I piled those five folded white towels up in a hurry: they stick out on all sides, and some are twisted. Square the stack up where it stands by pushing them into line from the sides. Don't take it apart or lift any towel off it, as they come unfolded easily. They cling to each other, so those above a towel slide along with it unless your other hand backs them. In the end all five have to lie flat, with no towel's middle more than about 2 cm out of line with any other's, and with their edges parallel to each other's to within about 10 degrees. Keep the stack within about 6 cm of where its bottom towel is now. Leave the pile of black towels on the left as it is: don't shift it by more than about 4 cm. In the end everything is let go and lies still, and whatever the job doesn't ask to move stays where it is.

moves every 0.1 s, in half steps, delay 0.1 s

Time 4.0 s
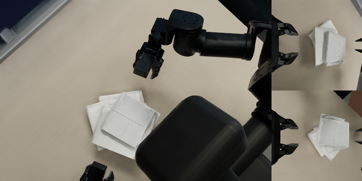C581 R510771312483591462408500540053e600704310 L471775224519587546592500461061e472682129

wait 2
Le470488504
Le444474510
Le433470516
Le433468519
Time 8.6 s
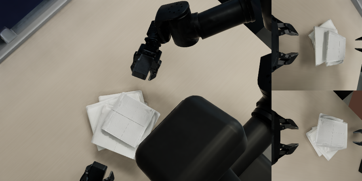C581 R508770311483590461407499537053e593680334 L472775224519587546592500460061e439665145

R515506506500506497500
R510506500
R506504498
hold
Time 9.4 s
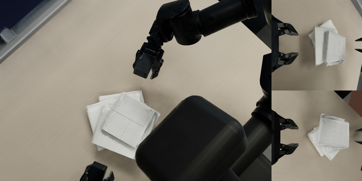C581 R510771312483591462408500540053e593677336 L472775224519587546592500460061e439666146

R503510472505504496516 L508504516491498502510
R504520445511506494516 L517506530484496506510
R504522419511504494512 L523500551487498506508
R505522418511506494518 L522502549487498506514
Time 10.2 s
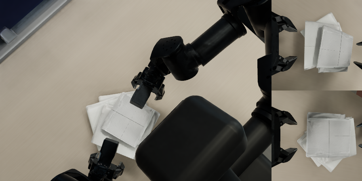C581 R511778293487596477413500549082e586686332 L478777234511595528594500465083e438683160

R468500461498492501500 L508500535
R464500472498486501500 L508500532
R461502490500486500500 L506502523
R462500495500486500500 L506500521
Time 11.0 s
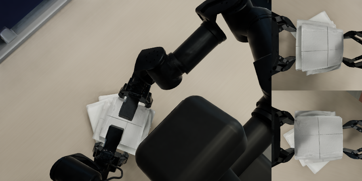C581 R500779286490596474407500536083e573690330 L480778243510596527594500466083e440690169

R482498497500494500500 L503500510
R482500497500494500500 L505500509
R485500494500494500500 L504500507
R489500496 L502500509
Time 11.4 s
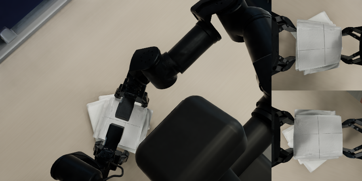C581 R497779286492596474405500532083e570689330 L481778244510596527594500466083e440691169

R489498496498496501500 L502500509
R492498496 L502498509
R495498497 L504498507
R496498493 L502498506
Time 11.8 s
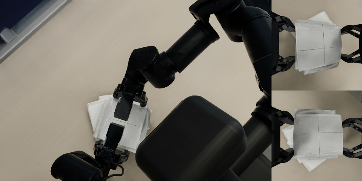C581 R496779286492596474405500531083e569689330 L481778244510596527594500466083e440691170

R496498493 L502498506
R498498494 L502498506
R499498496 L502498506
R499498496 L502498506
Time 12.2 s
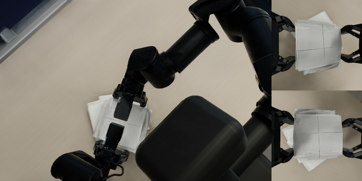C581 R496779286492596474405500531083e569689330 L481778244510596527594500466083e440691170

R499500496 L502498506
R499500496 L502498506
R499498496 L504498505
R499500496 L504498505
L504498505
L503498503
L503496503
L504496505
L502498506
L503498503
L503498503
L504498505
L504498505
L504498505
R492500499500492500500 L505498503500492500500
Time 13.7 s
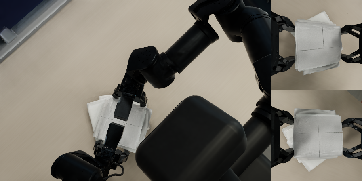C581 R495779286492596474405500531084e568689330 L481778244510596527594500466083e440692170

R484500503500484500500 L508498504500486500500
R475498507500478500500 L509498505502478499500
R469500513501472502500 L512498505502472499500
R463500512501468502500 L514498507502468499500
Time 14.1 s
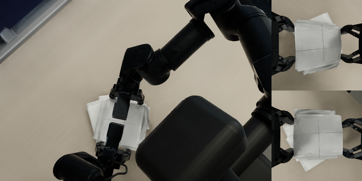C581 R492779287495596473402500519084e564688330 L482778244506596527597500478083e443694169

R462502510500468500500 L515500509502468499500
R461500509500468500500 L513500510502466499500
R462500508500468500500 L513500510502466499500
R465502505500470500500 L512500511501468502500
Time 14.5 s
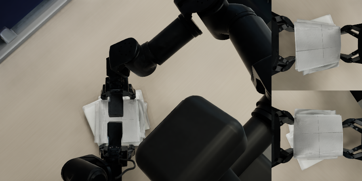C581 R485779289501596473400500495084e555685329 L485778245500596528600500501084e448698166

R468502503500474500500 L510500510501472502500
R476502502500480500500 L509500508502480499500
R482502500500484500500 L506500508502484499500
R484502500500486500500 L505500509500486500500
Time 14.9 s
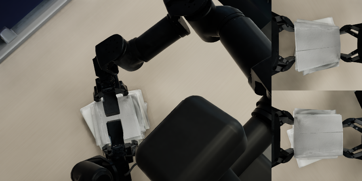C581 R479779290506596473402500478084e547684326 L487778247495596529598500518084e452701165

R486502499500486500500 L505500506500486500500
R486502499500488500500 L504500507500486500500
R486502499500488500500 L504500505500486500500
R487502500500488500500 L504500507500488500500
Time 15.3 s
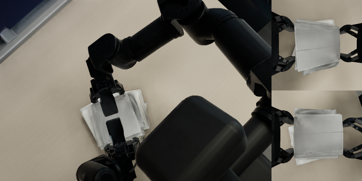C581 R476779290508596474405500468084e543683324 L489778248492596528596500528084e455703165

R494502499 L501502504500494500500
hold
hold
hold
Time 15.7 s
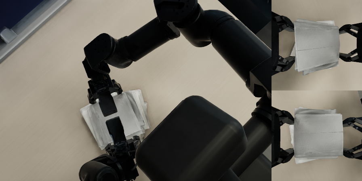C581 R475779290509596474407500465084e540683323 L489778249491596527595500532084e456704165

hold
hold
hold
hold
hold
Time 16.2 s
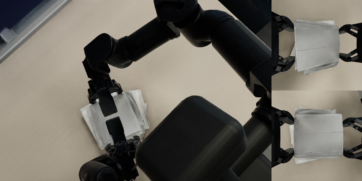C581 R475780290509596474407500465084e540683323 L489778249491596527595500531084e456704165

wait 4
R487500513500504500500 L503500497
R474500529503506500500 L508500494
R455508540504506502500 L516500494
R443516544504506502500 L523502494
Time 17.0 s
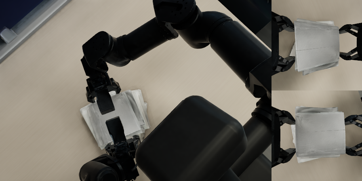C581 R472780292509596474406500466084e538683321 L489778249490595528595500532084e457704165

R461524532506506501500 L527502498
R484528515504506499500 L525502503
R504520499 L515502503
R511510491 L508502501
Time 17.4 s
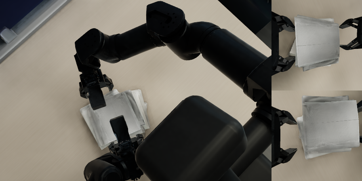C581 R466785295508596475405500469084e532685315 L492777250490595528595500532084e458706166

R520502489501502502500 L503502495497504500500
R525498493501506502500 L501502492499506498500
R530498496502508499500 L501502489499508498500
R529498497502508499500e539512520 L497504487497508500500
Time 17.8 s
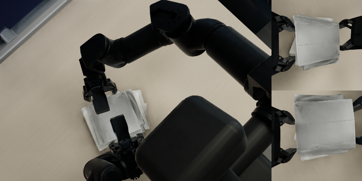C581 R470785292507596475404499472084e537686318 L492777251491595529595500530084e458706167

R524498498502506499500e537514516 L500502487497508500500
R522498495500508500500 L500502487497508500500
R516498500 L501502489499506498500
R513498500500504500500 L501502492500506500500
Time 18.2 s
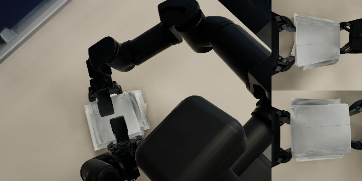C581 R474785290506597475403500476084e543688321 L492778249493596528597500526084e456705166

R513498497 L499502493
R515500496502504499500 L498500494498504501500
R512500495 L496500495
R511500494500502500500 L497500497500504500500
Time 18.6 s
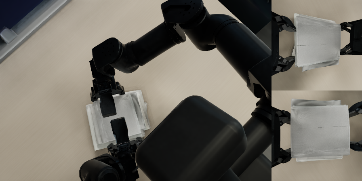C581 R476784290505597475402500479084e545688322 L491778248493596528597500523084e456704166

R512500493 L497500497
R509502495 L496500498
R505502496
R503500497
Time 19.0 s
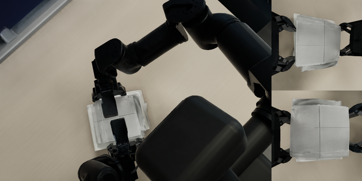C581 R477784290504597475402499480084e547688323 L491778248494596528598499522084e455703166

hold
R503500497
R503500497
hold
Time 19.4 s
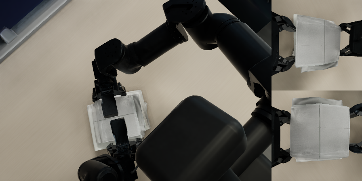C581 R477784289505597475402499480084e547688323 L491778248494596529598500522084e455703166

L503500497
R501502504 L505500496
R501502504 L505500496
R500500503 L505502496
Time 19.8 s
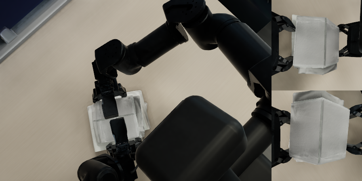C581 R478784289505597474402500479084e547688323 L491778248493595529598500522084e455703166

R500500503 L503502497
hold
hold
hold
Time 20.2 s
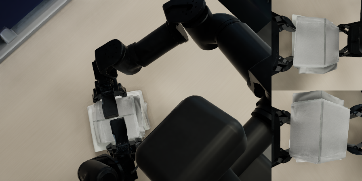C581 R478784289505597475402500479084e547688323 L491778248493596529598500522084e455703166

hold
hold
hold
hold
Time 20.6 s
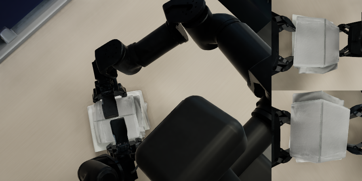C581 R478784289505597475402500479084e547688323 L491778248494596529598500522084e455703166

hold
hold
hold
hold
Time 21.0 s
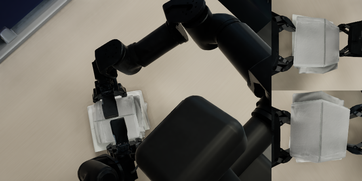C581 R478784289505597475402500479084e547688323 L491778248494596529598500522084e455703166

hold
hold
hold
hold
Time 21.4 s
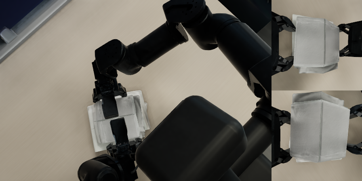C581 R478784289505597475402500479084e547688323 L491778248494596529598500522084e455703166

hold
hold
hold
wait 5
R505498519500504500500 L498498481
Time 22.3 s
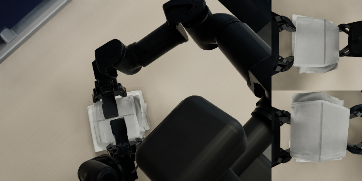C581 R478784289505597475402500479084e547688323 L491778248494596529598500522084e455703165

R513496538 L497496461497500500500
R518498547500506500500 L476506445
R516502544500508500500 L460516445496502501500
R515504537500506500500 L453520448496504501500
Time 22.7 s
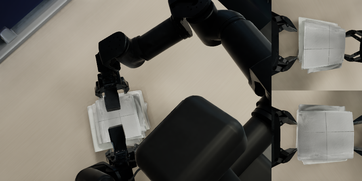C581 R480784296504597475401500483084e550687326 L489778241495596527598499521084e453699161

R513512525500506500500 L470530476496504501500
R513518515 L485536494
R512518505 L497534505
R513514503 L497524505498502501500
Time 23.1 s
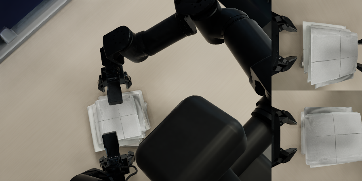C581 R482786301503597475401499486084e552687327 L484785236495597525598500519084e451697159

R509512498 L497520505
R507512496 L497518505
R506512495 L498516504500502500500
R504510492 L497514505
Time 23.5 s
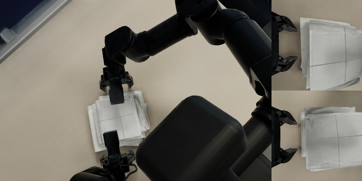C581 R484788301503597475401500487084e553688326 L484789237496597524598500518084e452698160

R504508492 L497514505
R504506492 L497512503498502501500
R502506493 L498508504
R502506490 L497506505
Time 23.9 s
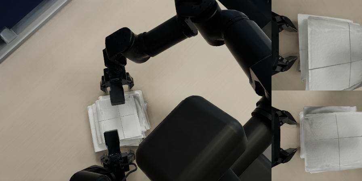C581 R484789300503597475401500487084e553688326 L484791237496597524599500516084e452699162

R501504492 L497504503
R502502493 L496502501
R501502494 L497500503
R502502496 L497500503
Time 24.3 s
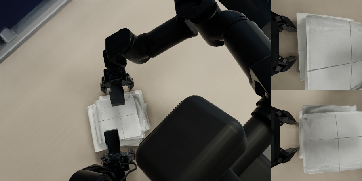C581 R484790300503597475401500486084e553688326 L484792237496597523599500516084e453700162

R502502496 L497500503
R502502496 L496500501
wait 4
R501500489 L497502505
R502502477 L496502511
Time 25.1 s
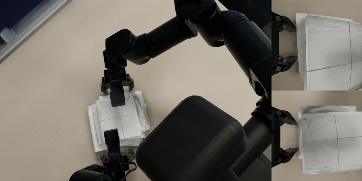C581 R484790299503597475401500486084e553689326 L484792238496597524599500516084e453700163

R507500474500506500500 L499502511500504500500
R509498477500510500500 L502500509500508500500
R512496480497512500500 L501500507500510500500
R513496481497514500500 L501500507500512497500
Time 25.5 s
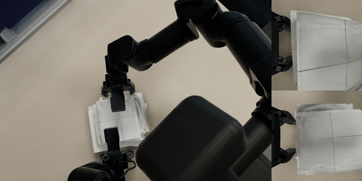C581 R485790295502597475400500491084e555690325 L483793239496597524599501513084e452700164

R513496481499516498500 L499500506500512497500
R515498477499516498500 L498498507500512500500
R512498477498514501500 L498498507500512500500
R512500480498510501500 L501498507500510500500
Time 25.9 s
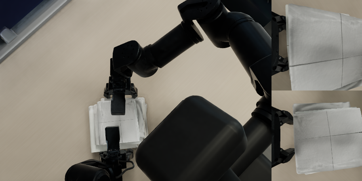C581 R488789292499597475400500502084e558691326 L483793240499597524600500504084e451700166

R511500485497508500500 L502500506500508500500
R511500485499508498500 L502500506502506499500
R513500484499510498500 L502498506502508499500
R511500485497508500500 L501498504500506500500
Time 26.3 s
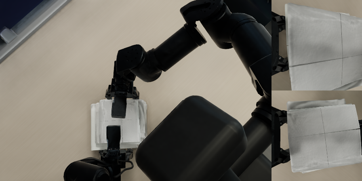C581 R489789289497597475400499509084e560692325 L483793241500597524600500499084e450700168

R510502490 L501498504
R509502495499504498500 L504498505500504500500
R506502495 L503498503
R505502496 L503498503
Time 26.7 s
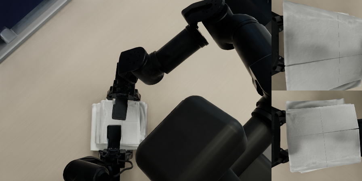C581 R490789288496597475401500513084e562693325 L483793241500597523600501496084e449700168

L503498503
hold
hold
hold
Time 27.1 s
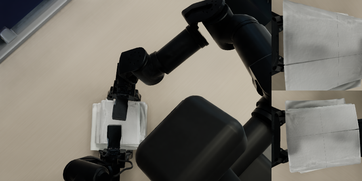C581 R490789288496597475401500513084e562693325 L483793241501597523600501495084e449700168

hold
hold
hold
hold
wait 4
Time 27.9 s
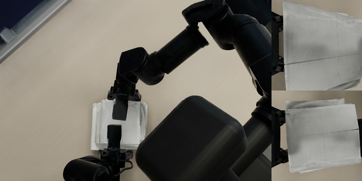C581 R490790288497597474401500513084e562693325 L483793241501597523600500495084e449700169

hold
hold
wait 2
L504492483502498499500
L506484467503496500500
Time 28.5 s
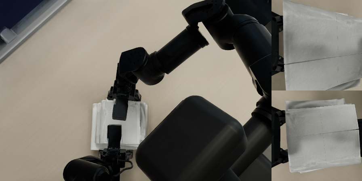C581 R490790288497597474401500513084e562693325 L483792241501597524600500495084e449699168

L504472461501494502500
L498462466498494501500
L495468488
L493482501498496501500
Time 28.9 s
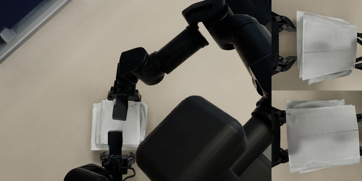C581 R491790287497597474401500513084e562693325 L485785237501596526600500499084e448696163

R500500503 L492494512498500501500
L490500519
L488504520498504501500
R501500504 L488504520498506501500
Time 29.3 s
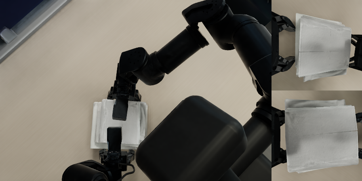C581 R491790287497597474401500513084e562693325 L484783241501596526600500498084e447697165

R497492515500494500500 L489504512
R493484526500488500500 L493504504
R486470527500488500500 L494504499
R486464527500492500500 L495504494
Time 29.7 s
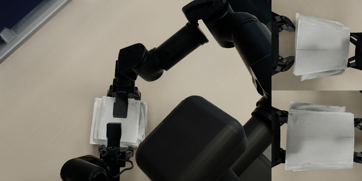C581 R490787289499596473400501507084e562691326 L484783244502596526600499496084e447698167

R487468521 L494504492
R489474506500498503500 L494504492501500502500
R493478495 L494504492
R495480494 L500502490
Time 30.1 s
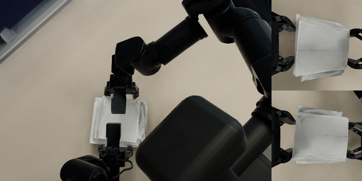C581 R489782291499596472400500504084e561689329 L483784244501596527600500496084e447697167

R494488499 L502502496
R496494495
R496496493
R497496487
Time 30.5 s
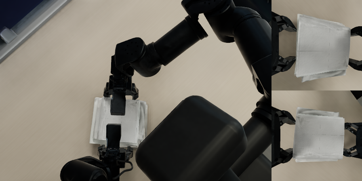C581 R488780290499596472400500504084e561688329 L483784243501596527600500496084e447697167

R497498487
R500498490
R499500493
R499500496
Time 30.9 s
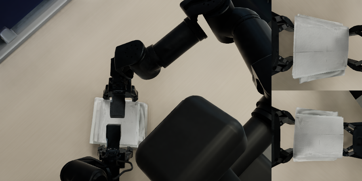C581 R488780288499596472400500504084e561689328 L483784243501596527600500496084e447697166

hold
hold
hold
R508500519490506500500 L492496481503506500500
R515502540480512501500 L487492462504512499500
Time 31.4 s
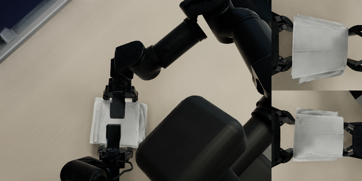C581 R488779287499596471400500504084e562689329 L483784243501596528600500495084e446696166

R531506557484528503500 L473490455503524500500
R546504550488538502500 L464490462503534500500
R561504527487540500500 L451488475503538500500
R563504520488540502500 L450488484503538500500
